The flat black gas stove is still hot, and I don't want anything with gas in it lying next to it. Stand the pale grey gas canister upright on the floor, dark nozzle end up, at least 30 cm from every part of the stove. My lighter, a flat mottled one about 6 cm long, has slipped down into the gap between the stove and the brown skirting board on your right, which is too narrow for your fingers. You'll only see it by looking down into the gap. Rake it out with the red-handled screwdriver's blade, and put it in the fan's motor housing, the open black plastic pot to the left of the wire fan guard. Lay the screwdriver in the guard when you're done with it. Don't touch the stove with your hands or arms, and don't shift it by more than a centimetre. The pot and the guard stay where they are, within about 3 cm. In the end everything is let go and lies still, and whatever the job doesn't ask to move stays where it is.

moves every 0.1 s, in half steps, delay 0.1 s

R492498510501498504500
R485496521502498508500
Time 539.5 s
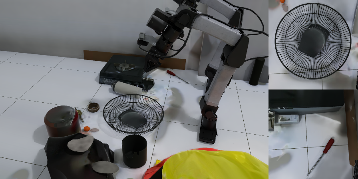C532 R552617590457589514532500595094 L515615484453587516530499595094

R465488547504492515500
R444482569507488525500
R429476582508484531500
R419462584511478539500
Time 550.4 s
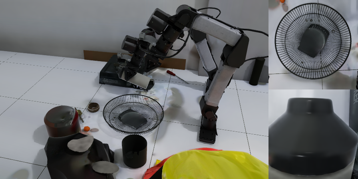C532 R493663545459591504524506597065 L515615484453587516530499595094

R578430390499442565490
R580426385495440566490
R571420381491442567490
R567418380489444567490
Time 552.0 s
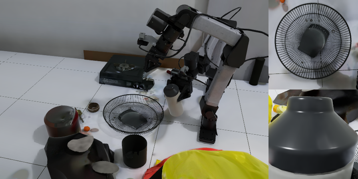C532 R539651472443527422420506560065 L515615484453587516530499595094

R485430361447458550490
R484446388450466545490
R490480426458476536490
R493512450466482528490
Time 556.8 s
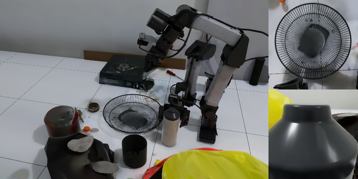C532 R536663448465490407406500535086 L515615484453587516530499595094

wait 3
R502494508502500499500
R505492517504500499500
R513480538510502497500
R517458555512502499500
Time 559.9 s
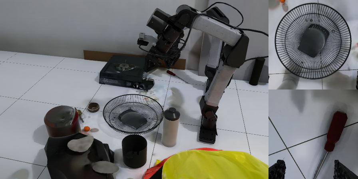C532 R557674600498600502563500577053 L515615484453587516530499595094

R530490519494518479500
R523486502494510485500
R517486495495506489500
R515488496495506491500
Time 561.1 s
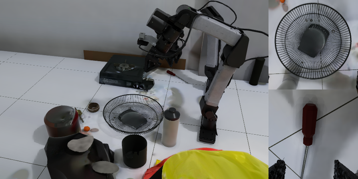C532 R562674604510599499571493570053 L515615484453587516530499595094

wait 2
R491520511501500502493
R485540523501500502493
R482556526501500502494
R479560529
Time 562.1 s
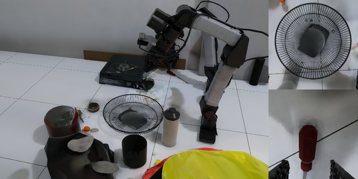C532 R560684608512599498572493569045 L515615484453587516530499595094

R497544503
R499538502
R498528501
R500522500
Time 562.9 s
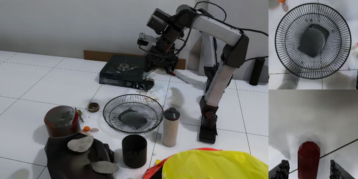C532 R559690609510599499572493569045 L515615484453587516530499595094

R505514496
R501508498
R498504501
hold
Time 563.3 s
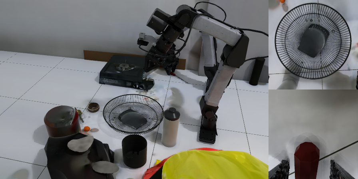C532 R560691608510599499572493569045 L515615484453587516530499595094

hold
hold
hold
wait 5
R498502499500500500460
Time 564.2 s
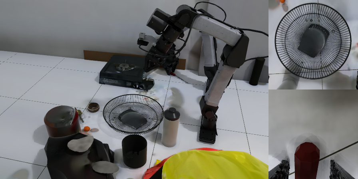C532 R560691608510599499572493569045 L515615484453587516530499595094

R498502499500500500460
R499500498500500500475
R501500498499500498481
R501500498499500498481
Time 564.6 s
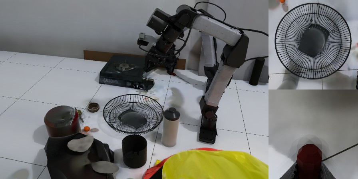C532 R560692609510600499572493569019 L515615484453587516530499595094

R501500498499500498481
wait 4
R505490495
R506480492502502499490
R506450490507500502490
R505422488513500503490
R489384497525498510490
R472354505536494517490
R438336532549490526490
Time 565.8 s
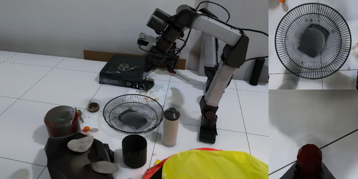C532 R559685607508600503570492570019 L515615484453587516530499595094

R413326553557488534490
R392326567563486539490
R383328572566488542490
R378328575568488545490
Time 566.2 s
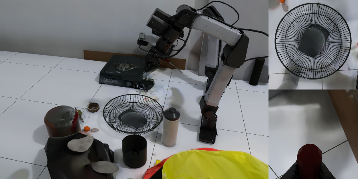C532 R546665612493597525566486574019 L515615484453587516530499595094

R368324578571488549490
R365324581573490553490
R361326582573492555490
R360336580569494556490
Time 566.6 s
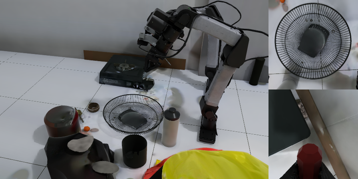C532 R529647620474584548564478574019 L515615484453587516530499595094

R360342578570496558490
R361346574566498561490
R362340571565500563490
R365356568560500560490
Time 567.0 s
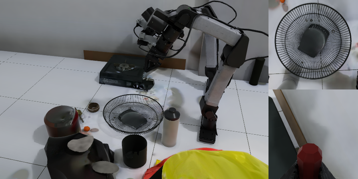C532 R511638629459565564565472571019 L515615484453587516530499595094

R369368565557500557490
R385396558549500549490
R396412553541500543490
R424416540532502535490
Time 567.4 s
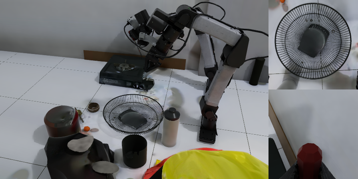C532 R493637637449548572567469568019 L515615484453587516530499595094

R444412530525502532490
R464406518523504529490
R474404511521504530490
R478406510518504528490
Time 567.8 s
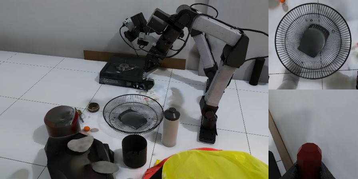C532 R487638640448543574567467567019 L515615484453587516530499595094

R479406508518502526490
R481408507518502526490
R481408507518502526490
R483416507515502525490
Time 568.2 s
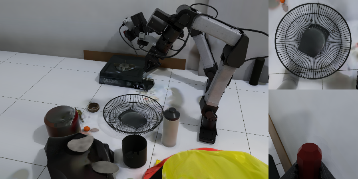C532 R486636641447540575568467566019 L515615484453587516530499595094

R489434505512502520490
R495456504508502514490
R501474502504502507490
R502484499
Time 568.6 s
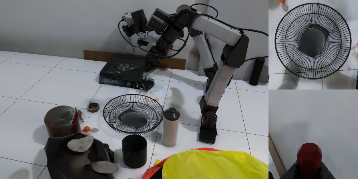C532 R484628642445532577571469563019 L515615484453587516530499595094

R501490498
R501490498
R501492498
R501494498
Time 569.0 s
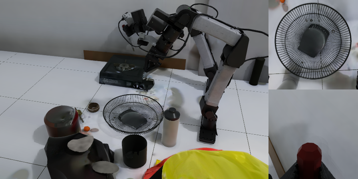C532 R484628642445531578572470563019 L515615484453587516530499595094

R503496497
R503496497
R504496499
R504496499
R504496499
R504496499
R504496499
R504496499
R504496499
R502496499
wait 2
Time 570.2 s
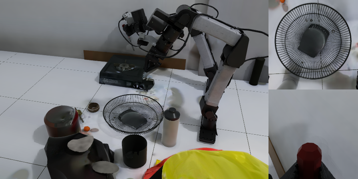C532 R484627642445531578572470563019 L515615484453587516530499595094

hold
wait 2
R494496502504498507490
R490490503508496512490
R487502504511494518490
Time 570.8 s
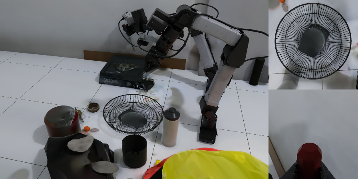C532 R484627642445531578572470563019 L515615484453587516530499595094

R487518504514492521490
R494542502512492522490
R501554502513492523490
R508554498511494526490
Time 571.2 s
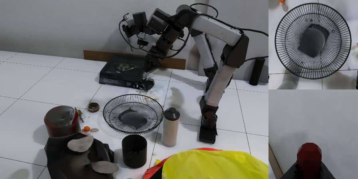C532 R484629642442522578573472562019 L515615484453587516530499595094

R513552496510494530490
R516554498509496526490
R516560500507496525490
R515564502505496517490 L504504505501502502500
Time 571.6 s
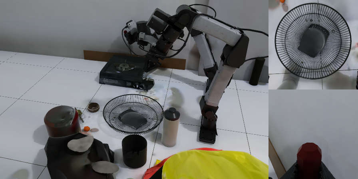C532 R486637640440514579575476562019 L515615484453587516530499595094

R514578505501496512490 L506508513501506504500
R510592508497496503490 L517518531502512508495
R508606508492496494490 L523520547506520513495
R510608506492496492490 L536526571510528522492
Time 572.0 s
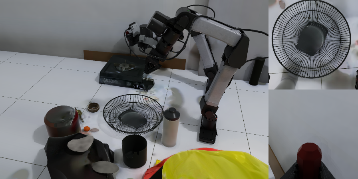C532 R489638640439506579577479561019 L516619486455588517533499594091

R515604502491496490490 L538528585514534527494
R523594500492496492490 L540534601519540530491
R529586500492496494490 L536532608522542533493
R537576498493496496490 L533534613525542532490
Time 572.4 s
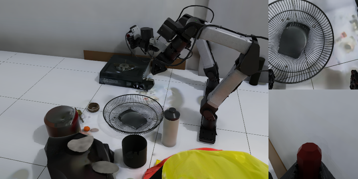C532 R491644640439509579576478561019 L526627498453583529552499586080

R540562495493496498490 L534532615529542531493
R543544492 L534528615531540531491
R545524492 L534524617533540530494
R551516490 L535522619537542529490
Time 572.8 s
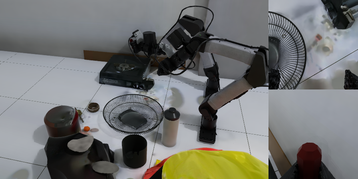C532 R496651639439512578575477562019 L535638514455575548572499570068

R555516489 L535520621538542527493
R556516487 L535518621540542526490
R556514485497496505490 L541514626542542526494
R556514485499496504490 L540510622544542523491
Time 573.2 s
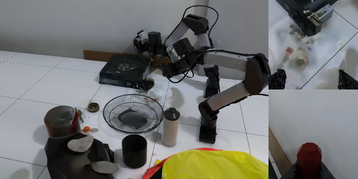C532 R504651637439513579575477562019 L544649530463566565587499550056

R556514487499496504490 L540506622545542521494
R555514487 L532498607542536517493
R552516486 L530492595540534516500
R548516485 L522478573535526515500
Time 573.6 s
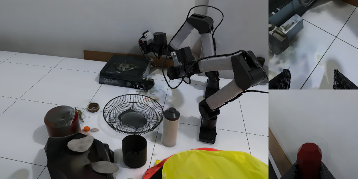C532 R512650635440513579575477562019 L551658545475556579595498532046

R547516483 L516466558533520514500
R545518483 L511466539524514512500
R545518483 L507472525517510510500
R538518487 L506480515512508507500
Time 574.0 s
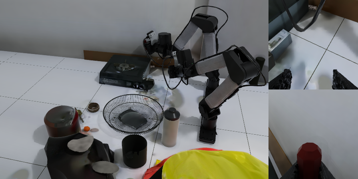C532 R518650633439512579575477562019 L552657552479547586597498525045

R530518490 L507486511510506506500
R521518492 L507490509507506504500
R514520492 L507492509505506505500
R511522493 L506494507505506503500
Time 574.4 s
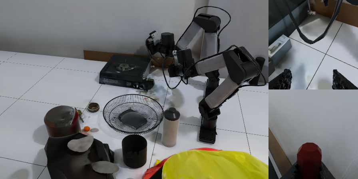C532 R521650632439512579576478562019 L553656553479544587597499524045

R511522495 L505496505
R511522495
R511522495
R509520495
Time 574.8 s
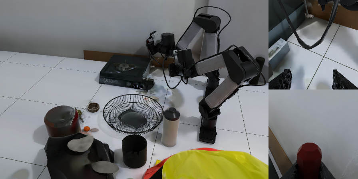C532 R522650632439511578575478562019 L553655554481542589598500521045

R506518498
R504518499
R502518499
R500518500
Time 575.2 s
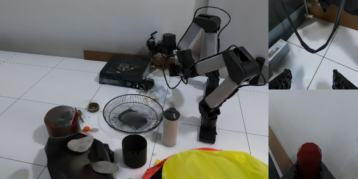C532 R522650632437509577575479563019 L553655554481542589598500521045

R500518500
R500518500
R500516500
R500516500
R500516500
R500516500
R500516500
R500508500
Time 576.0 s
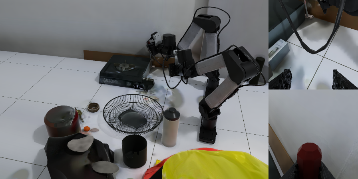C532 R522652631438511577575479563019 L553655554481542589598500521045

R501494502
R501494502
R500496500
R501496502
R501496502
R500496500
R500496500
R500496500
R498496501
R498496501
R499490498
R501486498
R501478496504498499490
R502472493505498496490
R495462504
R490454515
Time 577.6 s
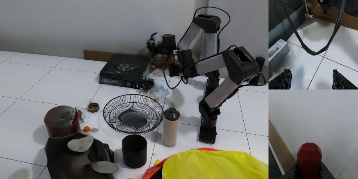C532 R523653631438513577574478564019 L553655554481542589598500521045

R467450524505500503490
R450446528508502506490
R433448527509502510490
R425468523508500506490
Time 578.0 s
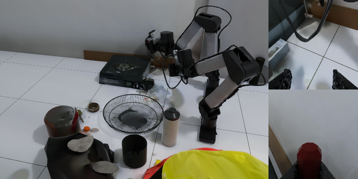C532 R519648634438513577574478563019 L553655554481542589598500521045

R436488517505500503490
R442492510505500505490
R460494505506500507490
R472496504508502506490
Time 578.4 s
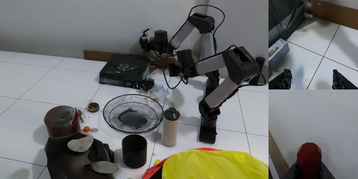C532 R510649638437513577574478564019 L553655554481542589598500521045

R486498502508502506490
R488496501508502508490
R495490497508502508490
R501494496506502507490
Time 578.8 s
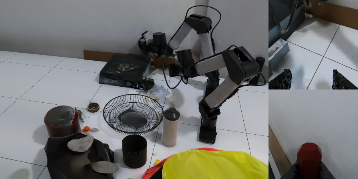C532 R509653638437514577573477564019 L553655554481542589598500521045

R512496492505502505490
R521496492505502505490
R528498490505502505490
R534498489
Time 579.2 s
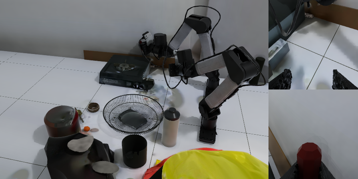C532 R510653637437511577574478564019 L553655554481542589598500521045

R539500483
R541500484
R544502486
R544502486
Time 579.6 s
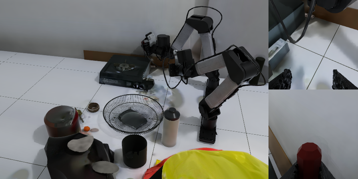C532 R515652635437509577574479563019 L553655554481542589598500521045

R543502484
R541502483
R531502485
R526500489
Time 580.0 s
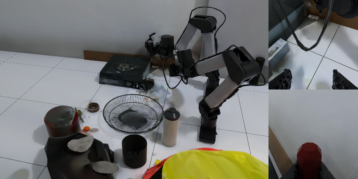C532 R520652633437508578575479563019 L553655554481542589598500521045

R517500493
R513500494
R509500495
R509502495
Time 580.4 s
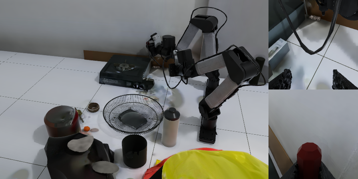C532 R522652632438508578575479563019 L553655554481542589598500521045

R510500497
R510500497
R508500498
R503500497
hold
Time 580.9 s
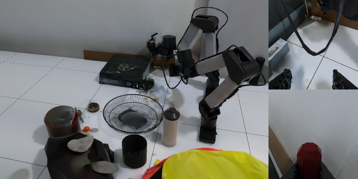C532 R523652632438509578575479562019 L553655554481542589598500521045

hold
hold
hold
hold
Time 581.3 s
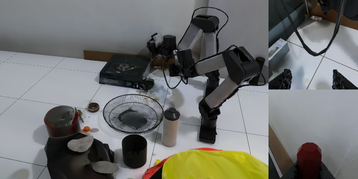C532 R523653632438509578575478563019 L553655554481542589598500521045

R497498503499498498490
R491494507
R491492513502498499490
R492490517
R493490521504500501490
